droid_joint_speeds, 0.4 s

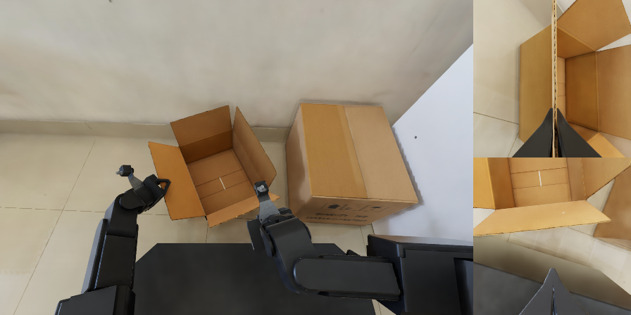R joints -18 23 87 -113 -19 -70 68, 341 -42 315, 36 12 -92, 30 -95 -1, 0. L joints -6 -5 14 79 51 -4 -43, 486 250 238, 69 -35 -63, 29 -67 69, 3. Torso joints 280. Base. Camera 219 26 863, 50 0 -87, 0 -100 0

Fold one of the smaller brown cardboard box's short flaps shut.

[0.01, -0.01, 0.00, 0.02, 0.00, 0.00, 0.00, 1.00, 0.00, 0.02, -0.01, -0.01, -0.01, 0.00, 0.02, 1.00, 0.000, 0.000, 0.000, 0.000]
